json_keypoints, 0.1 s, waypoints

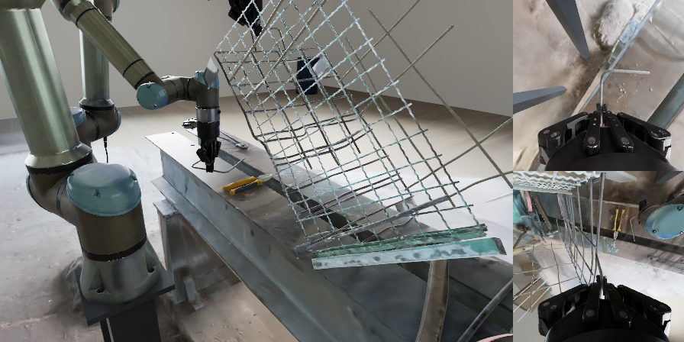R 505 -62 487, 51 -15 -85, -13 96 -25, 7. L 385 54 48, -1 1 -100, 83 55 0, 6. Camera -71 -892 472, 52 76 -39, 82 -57 0
{"right": {"points": [444.0, -43.6, 588.4, 506.8, -74.6, 490.1, 503.4, -48.8, 483.4]}, "left": {"points": [385.7, 52.8, 168.0, 395.6, 61.1, 48.1, 374.1, 46.8, 48.0]}}

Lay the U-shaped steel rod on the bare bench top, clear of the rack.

{"right": {"points": [444.0, -42.0, 587.0, 507.0, -71.0, 488.6, 504.5, -51.7, 483.4]}, "left": {"points": [386.1, 52.8, 178.5, 394.0, 59.1, 58.5, 377.0, 48.1, 58.6]}}
